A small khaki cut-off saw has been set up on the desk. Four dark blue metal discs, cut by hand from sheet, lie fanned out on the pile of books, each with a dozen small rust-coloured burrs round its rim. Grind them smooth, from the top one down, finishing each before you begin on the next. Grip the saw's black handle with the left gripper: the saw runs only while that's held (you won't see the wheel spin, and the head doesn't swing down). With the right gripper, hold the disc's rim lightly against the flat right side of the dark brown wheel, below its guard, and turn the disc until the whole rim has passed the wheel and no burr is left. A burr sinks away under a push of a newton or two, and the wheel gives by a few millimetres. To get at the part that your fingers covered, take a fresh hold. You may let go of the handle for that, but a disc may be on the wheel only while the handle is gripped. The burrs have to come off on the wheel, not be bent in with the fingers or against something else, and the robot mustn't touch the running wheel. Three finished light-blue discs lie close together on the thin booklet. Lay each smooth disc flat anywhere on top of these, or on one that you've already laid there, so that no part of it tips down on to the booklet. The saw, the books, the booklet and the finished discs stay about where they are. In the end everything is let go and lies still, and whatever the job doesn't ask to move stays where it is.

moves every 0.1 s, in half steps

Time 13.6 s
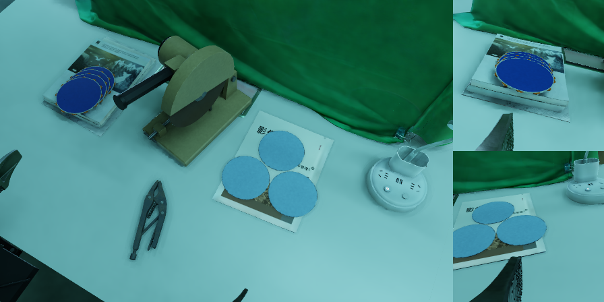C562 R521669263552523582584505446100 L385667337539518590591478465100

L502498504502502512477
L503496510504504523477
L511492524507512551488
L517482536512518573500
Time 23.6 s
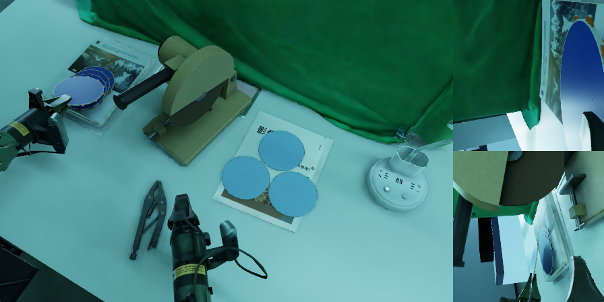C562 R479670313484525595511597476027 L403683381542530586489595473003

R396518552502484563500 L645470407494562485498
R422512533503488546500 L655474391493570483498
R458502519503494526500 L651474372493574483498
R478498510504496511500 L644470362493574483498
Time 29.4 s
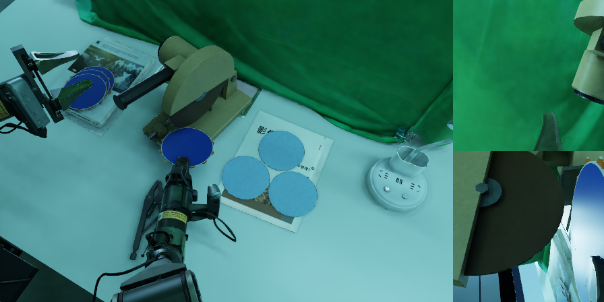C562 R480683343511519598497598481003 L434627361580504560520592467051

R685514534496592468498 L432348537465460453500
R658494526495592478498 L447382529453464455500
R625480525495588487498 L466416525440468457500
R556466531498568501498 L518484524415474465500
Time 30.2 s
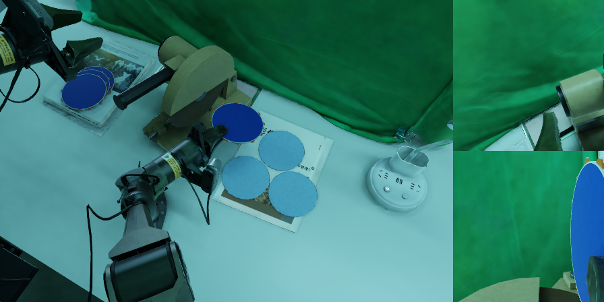C562 R499674357570518569488598486003 L444617366561540569564528428051

R464504522502498504498 L598638442395468512500
R483510511 L575628445418470517500
R494510506 L558614457440476519500
R497506504 L540590481465484515500
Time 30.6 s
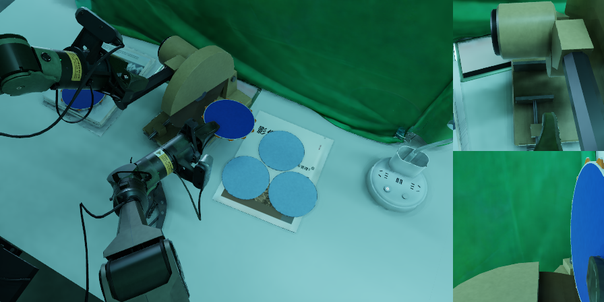C562 R496674359569519569487598487003 L458637359547571553574502433051

R497506504 L530568500481492511500
R497504504 L517544507491496505500
R497506504 L511528508
R499504503 L506512506
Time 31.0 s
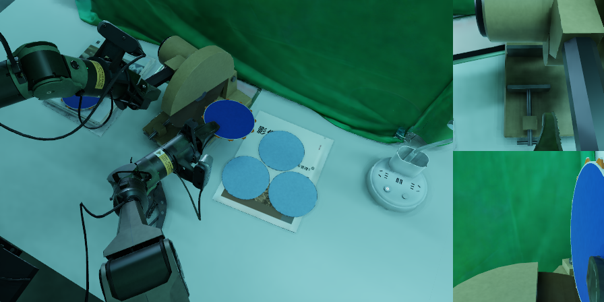C562 R496674359570519569487598486003 L462644360543575550576500435051

L502506504
L499504498498502501460
L499502498498502501460
L499502498499502503463
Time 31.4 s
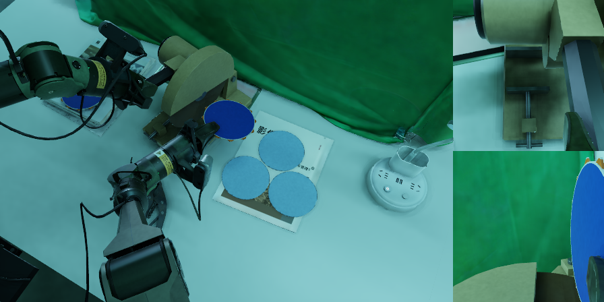C562 R496675359570519569487598486003 L462645360544575550576500435024

L496502497499500503477
L497502499501500502477
L497502499501500502477
L497502499
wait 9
R491502509501498502498
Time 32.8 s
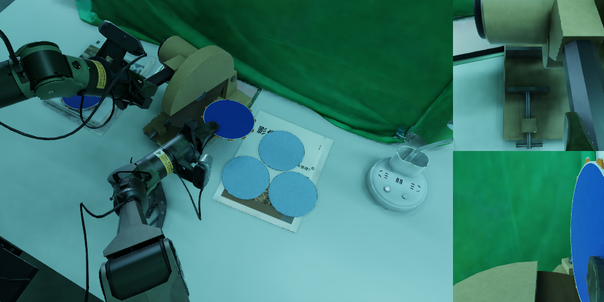C562 R496674359569518570488598486003 L462645360544575550576500435024

R484502516504498503497
R478502519505500504498
R476504518504500507498
R481502511502498504498
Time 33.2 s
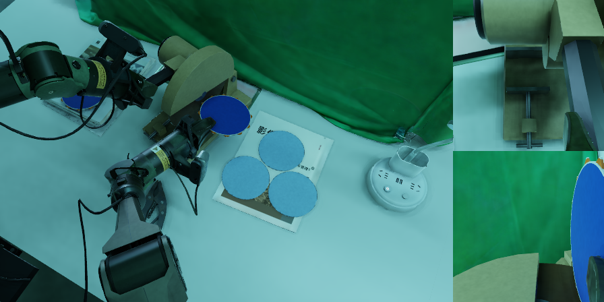C562 R494675362569518570486598489003 L462645360544575550576500435024

R488500507503494501498
R491500505503480494497
R493500504502470487498
R498498501503454480498
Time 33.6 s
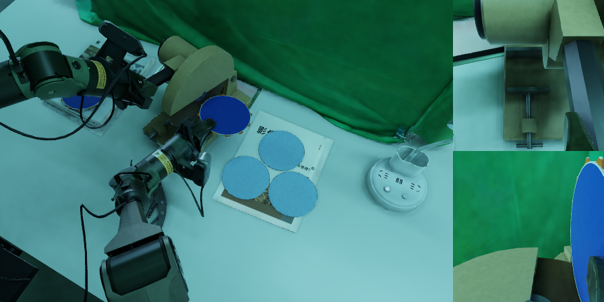C562 R494675362564513576494599488003 L462645360544575550576500435024

R498492501503444476497
R502488499501438472498
R501484497500436470497
R502484495500438470498
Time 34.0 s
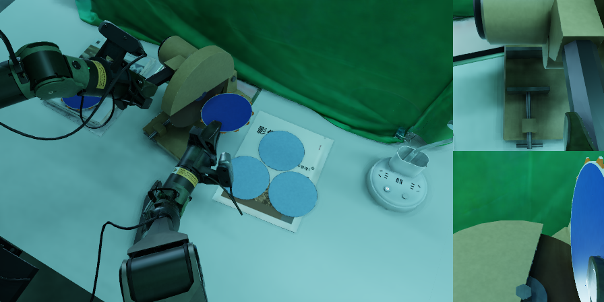C562 R496675361538505592515598488003 L462645360544575550576500435024

R500486491500440470498
R499488489500442470498
R500488487502442470498
R499488485503444469498
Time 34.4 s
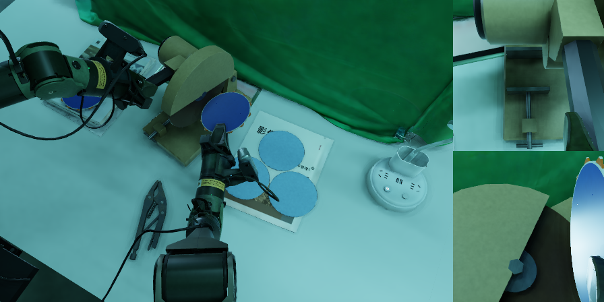C562 R498676359508504600534594494003 L462645360544575550576500435024

R496488484503446469498
R495490482505448468498
R495490482506450465497
R491492484508450461498
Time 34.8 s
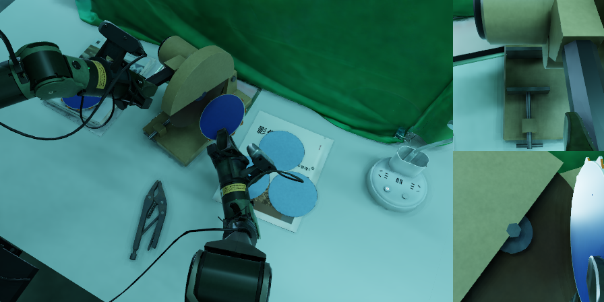C562 R498677356479506598552585506003 L462645360544575550576500435024

R493492488511452458497
R489498488514456454497
R489500488514458451498
R490502490516462446498
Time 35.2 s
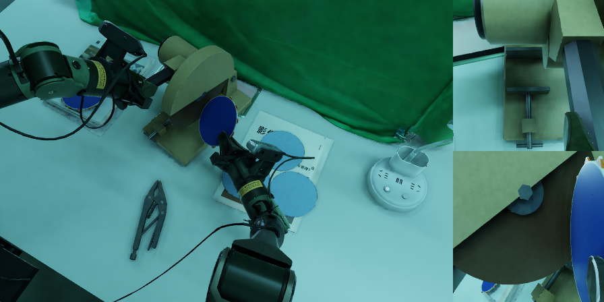C562 R498678354460509591567570523003 L462645360544575550576500435024

R491504491519464442498
R491506491522470440498
R490508494521474438498
R491510496523482437497
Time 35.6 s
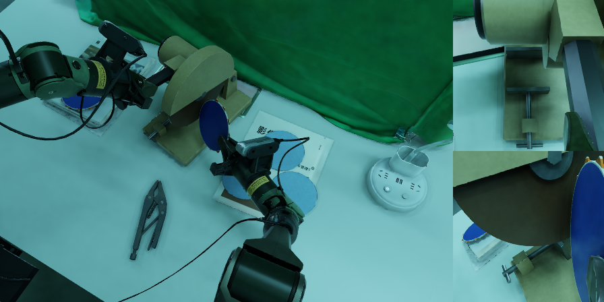C562 R497680352446516583581538545003 L462645360544575550576500435024

R494510497525486436498
R496508500526492436498
R496502502528496435498
R495502503528502435498
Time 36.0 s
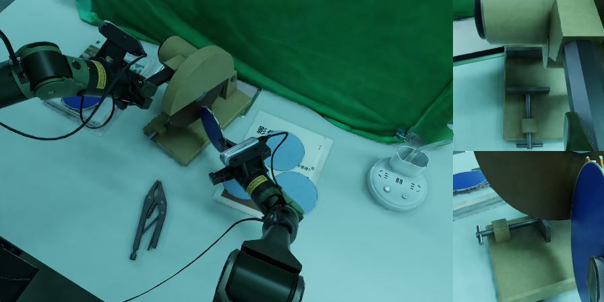C562 R498683352448525582584499554003 L462645360544575550576500435024

R494504501526506436498
R495504503524512439498
R496502505522516440497
R498500508519518444497
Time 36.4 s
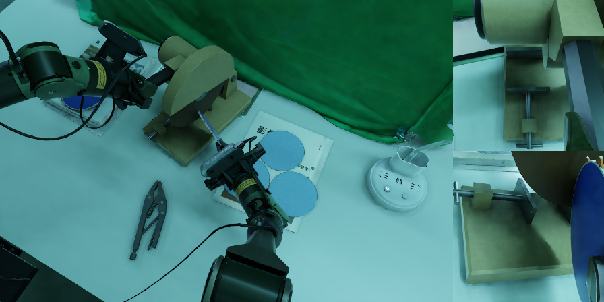C562 R498685352459529586580466549003 L462645360544575550576500435024

R499500507518522445498
R502500508515524448498
R501500506513526449498
R501498506510532456497
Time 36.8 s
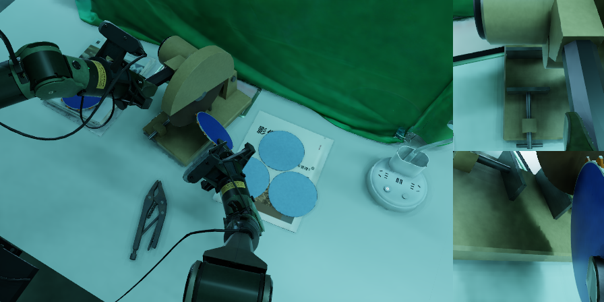C562 R498687354481532593566435536003 L462645360544575550576500435024

R498496505508534459497
R497496504505538463498
R496496502504540466498
R493498499502544470498
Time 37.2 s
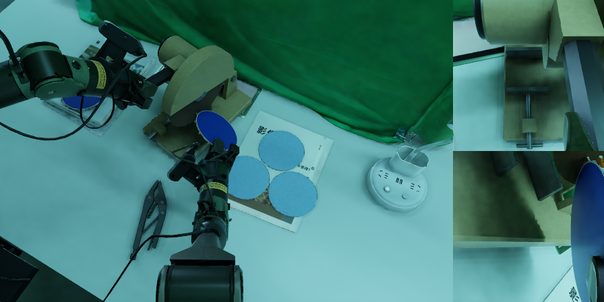C562 R497687354505531595554419523003 L462645360544575550576500435024

R493500499501546472498
R489502501500550470498
R490500503498554471498
R489496504499556473498
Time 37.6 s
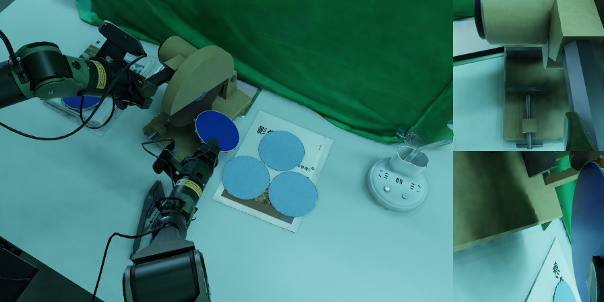C562 R496688355531529590545411513003 L462645360544575550576500435024

R489492504498556476497
R489488506499552482498
R489484506501544486498
R493484504501532490498
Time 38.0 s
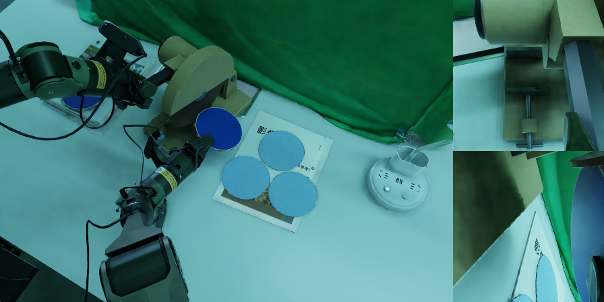C562 R494687356561523576533406503003 L462645360544575550576500435024

R493484504502522495498
R495488503504510500498
R496490502505500504498
R503492496505498504498
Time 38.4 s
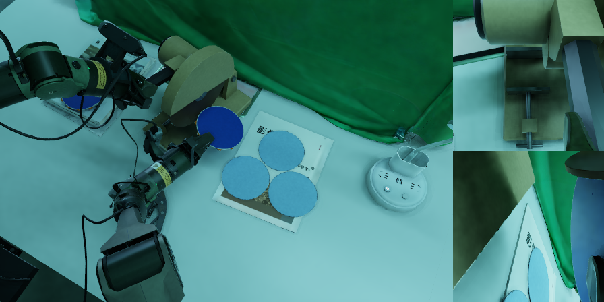C562 R494686356566521572530405501003 L462645360544575550576500435024

R509492488502500504498
R517490481499502503498
R524490478
R521490484
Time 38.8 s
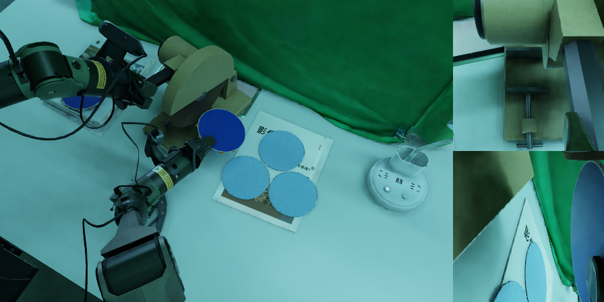C562 R495685354566521572529404502003 L462645360544575550576500435024

R516492491
R511494496503502505498
R507494496503502505498
R507494496503502505497
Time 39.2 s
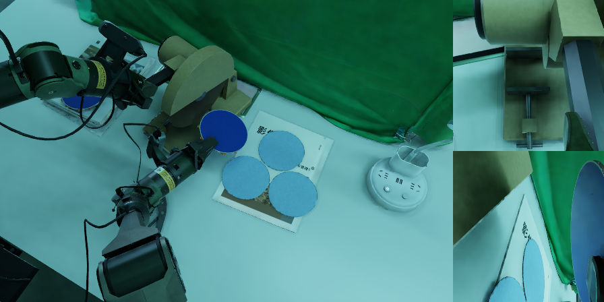C562 R496685353566522572528404503003 L462645360544575550576500435024

R507494496503502505498
R508496498503502505498
R505498497
hold
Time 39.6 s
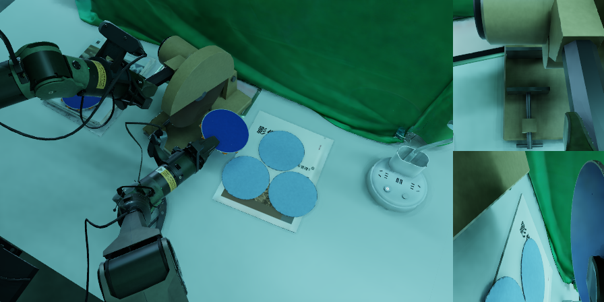C562 R497684353566522572530405501003 L462645360544575550576500435024

hold
hold
hold
R501486493505496502497 L500500500500500500527
R501470486512492505498 L500500500500500500527
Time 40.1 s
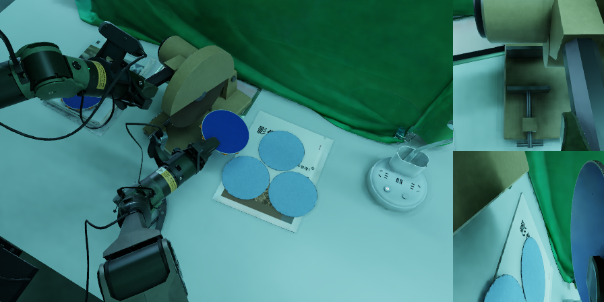C562 R497683352565522573531405500003 L461646360542576550576501435037

R499434464526480513498 L502500499499500498521
R495404448538468520498 L508488502
R483386423546454530498 L505478497502502495500
R471380404548446538498 L501472493
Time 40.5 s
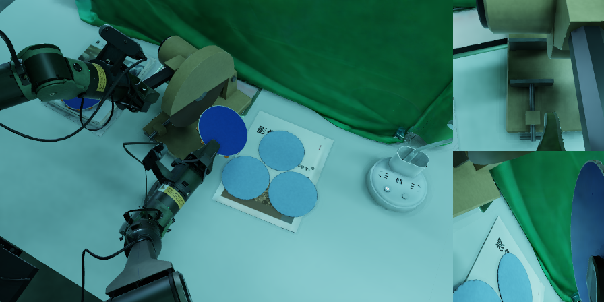C562 R497669342548514586544411489003 L461646360541577550576501435049

R456396385545438546498 L491452480501500493500
R445410375540434549498 L482436467498498492500
R440436373530438547498 L487420448489492479500
R441452375524442544498 L496412434478486469500
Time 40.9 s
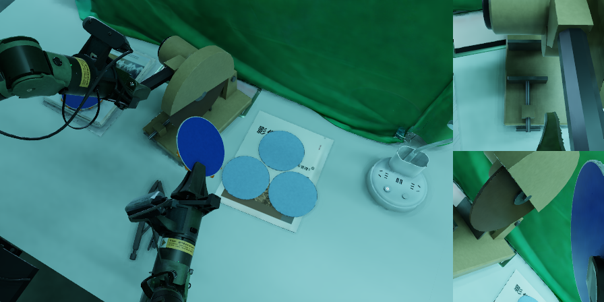C562 R489654321514502599570429492003 L458637355544575549577496437049

R453472405515456533498 L517422413458476457500
R465484432511468524498 L534434399441472450500
R479492466504482511498 L545464382423466455477
R491496487503492505498 L548488371411466462477
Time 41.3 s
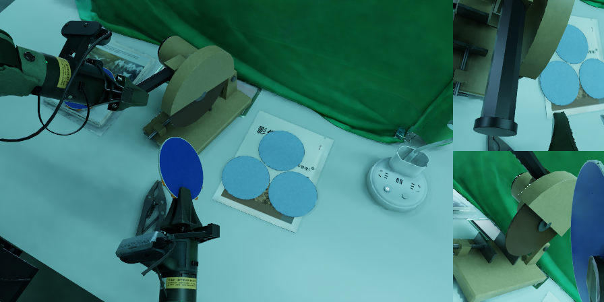C562 R483651310497498600580440501003 L463628339556576533581459458033

R497498499 L546508370411468475488
R498498501 L543524374415472487500
L545536403435478494500
L544542430453484498500
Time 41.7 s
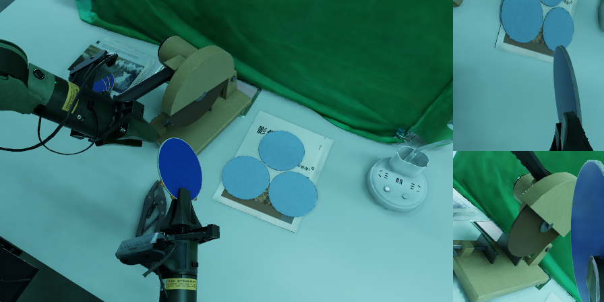C562 R483651310496498600580441502003 L469631321558581509581442493027

L543546463475492500500
L547550481488496500500
L541538491
L534528495
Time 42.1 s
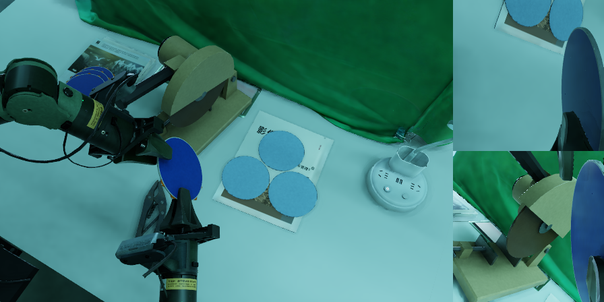C562 R483651310496497600580441501003 L474638319557582505582443500027

L523514496
L516506496
L511502496498502496473
L511502494498502496473
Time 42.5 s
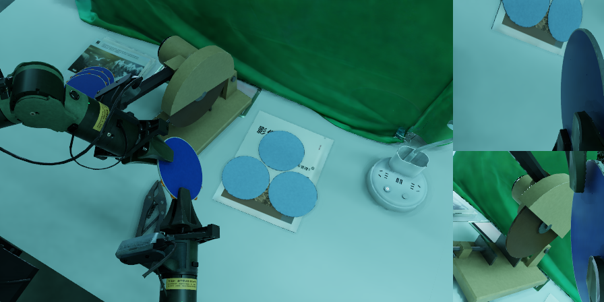C562 R483651310497497600580440501003 L476639319557582505582442500008

L509502495499502498487
L505502497
L505502497
L505500497
R500498500500500500524 L504500498
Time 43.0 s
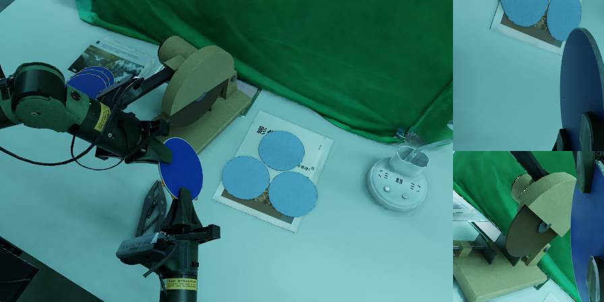C562 R483651310497497600580441501007 L476640318558582504582442499003

R498498501500498500524 L504500498
R498498501500498500515
L498492501
L497488504
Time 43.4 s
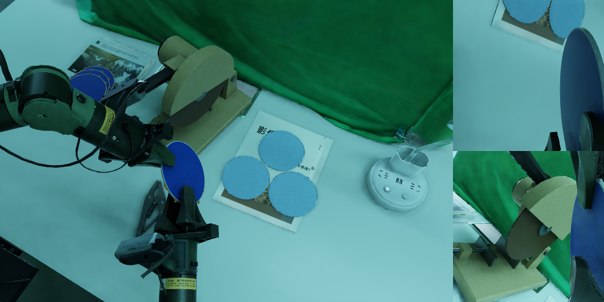C562 R483651310496496600580440501025 L477641318557582503582443499003

L497490504
L496490502
R501502490 L496490502
R500504479 L497492504
R499506460 L497494504
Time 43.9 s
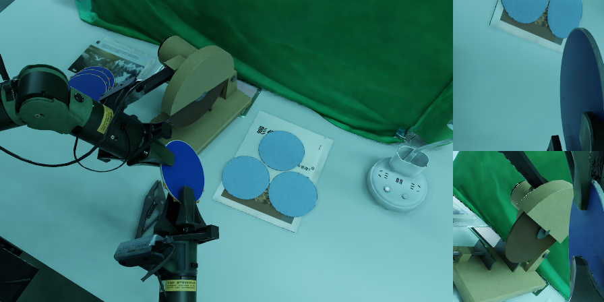C562 R482649309495495600580441501025 L477640318558582503582442499003

R501514443 L499496503
R504516445 L499498503511512499498
R506516456495502496500 L499498503521526500498
R506514474 L501500502546558500498
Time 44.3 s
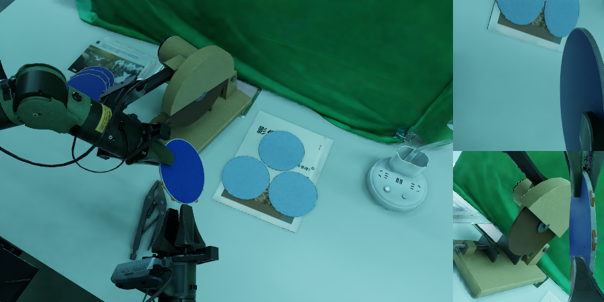C562 R483650301496495600580440501025 L477640318558581504581442489003

R504510486 L502500504565584503498
R502512492 L502500504582604503498
R502512495 L504502503589612504498
R500512496 L503502501591616505498
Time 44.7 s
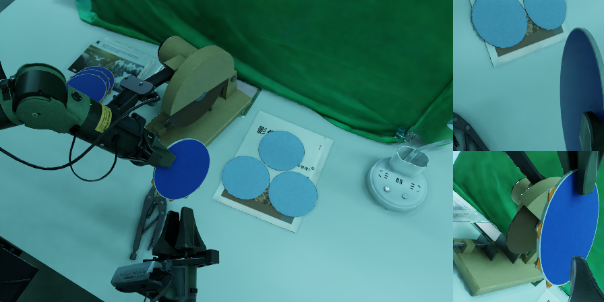C562 R483650300496495600580440500025 L476640318560580504562457435003

R500512496 L503502501591618505498
R500510496 L504500498591618505498
R501508497 L504502498591618505498
R500504500 L503502496591618505498
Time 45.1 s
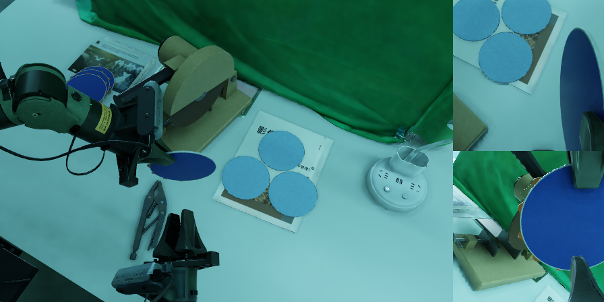C562 R483651300496497600580439501025 L476640319561579504496508400003

L503502496591620505498
L502504495591618505498
L502504495591618505498
L500504496587614505498
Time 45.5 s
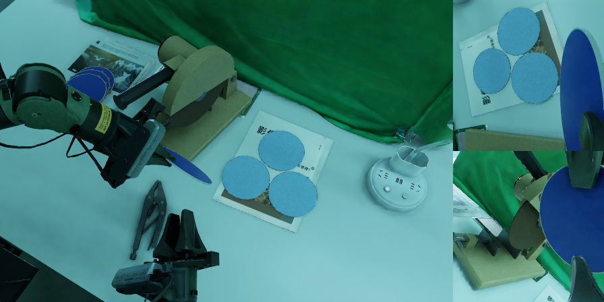C562 R483651300496497600579439501025 L476640319562579502438550440003

L499506494584612504498
L500506496565588503498
L500506496549564503498
L501504497526534502498
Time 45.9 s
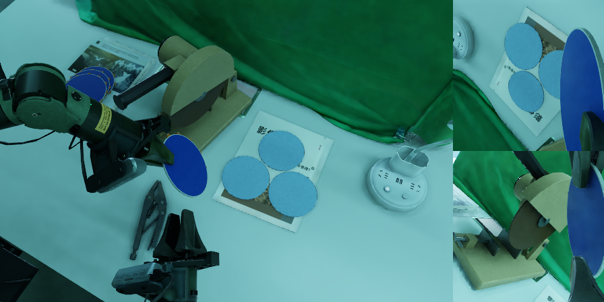C562 R483651300496497600579439501025 L476639319561579501421561492003

L501504497510516501498
L501504497503506501498
L501504497
L501504497
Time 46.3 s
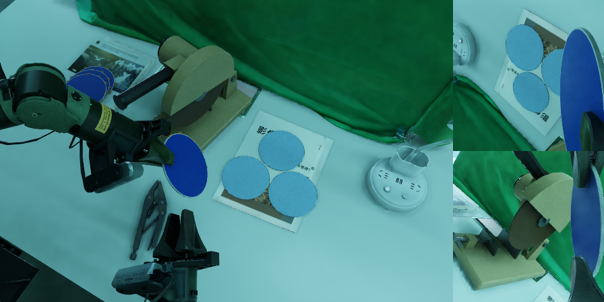C562 R483651300496497600579439501025 L476639319561579500421561500003

L501504497
L499504498
L501504497
L501504497
L500504500
hold
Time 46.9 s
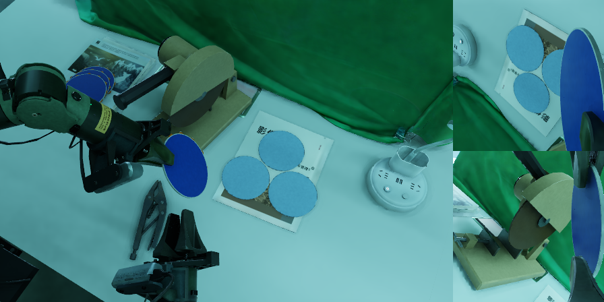C562 R483651300496497600579439501025 L476639319561579500421561501003

L500504500
hold
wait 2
R501498506
R505494513
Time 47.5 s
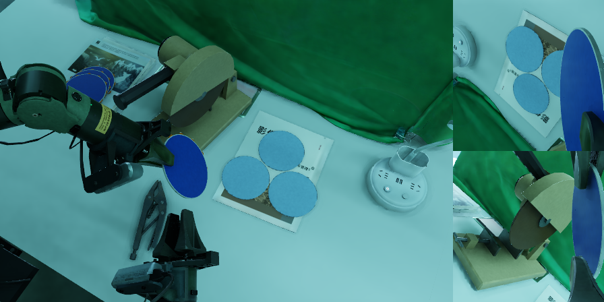C562 R483651300496497600579439502025 L476640319561579500421561501003

R507490530501502497500
R509486545
R508486553503500496500
R508490553
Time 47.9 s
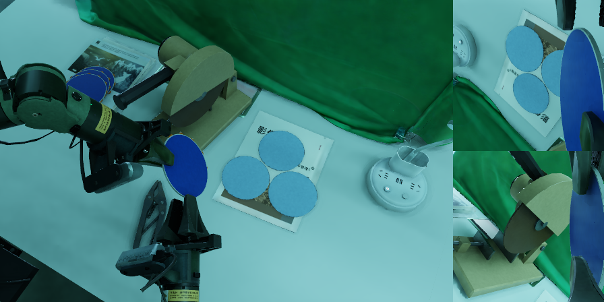C562 R484650307496497600578438501025 L476640319561579500421561501003

R504492541
R502494529
R504494516
R505496509
